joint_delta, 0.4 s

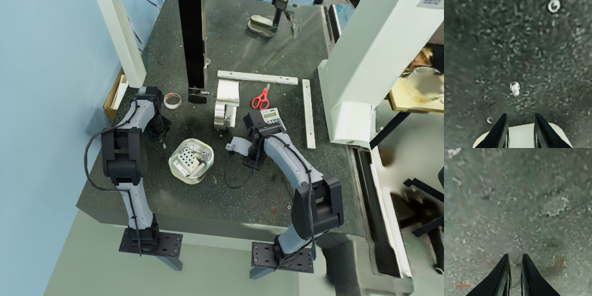R joints 24 92 73 -60 0 -51, 300 -97 129, 18 8 -98, 95 -26 15, 13. L joints 6 112 87 -58 0 -54, 395 271 81, 13 1 -99, 86 -51 10, 24. Camera -147 -13 932, 52 3 -85, 10 -99 2

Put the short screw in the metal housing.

R500500500500500500499 L497549511499496496499
